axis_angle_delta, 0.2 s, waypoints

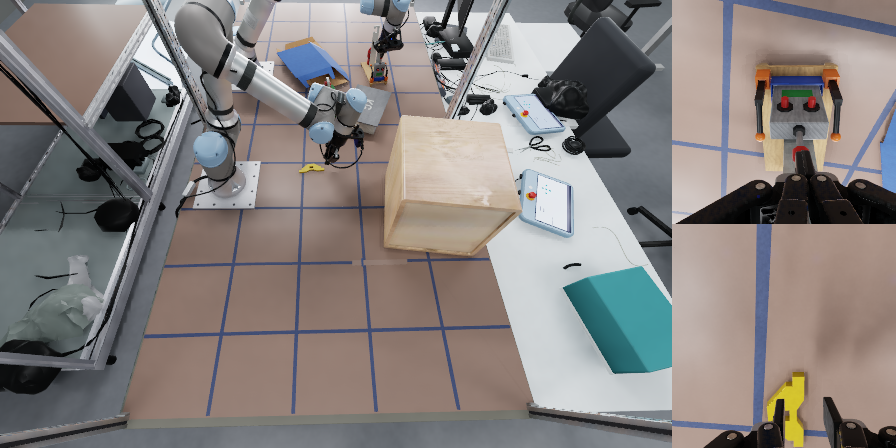R 420 -291 68, -34 -4 -94, 12 -99 -1, 32. L 703 314 161, -7 36 -93, -98 -19 0, 1. Camera 421 -1124 993, 3 49 -87, 100 -3 2

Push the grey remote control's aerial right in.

right position: 0.0 0.0 0.0; gripper: 3.2
left position: -0.1 0.0 -0.7; rotation: -0.50 0.82 0.29 0.1; gripper: 0.0
